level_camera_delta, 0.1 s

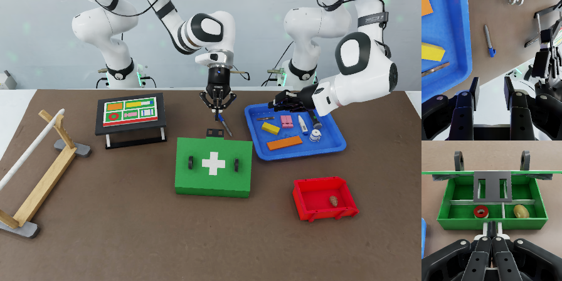R 27 711 628, -5 58 -82, -100 1 7, 0. L 218 678 648, -69 65 33, -72 -67 -19, 34. Camera 847, 1 80 60, 100 -1 0

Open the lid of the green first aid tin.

R497508490495500501500 L500500500500500500501
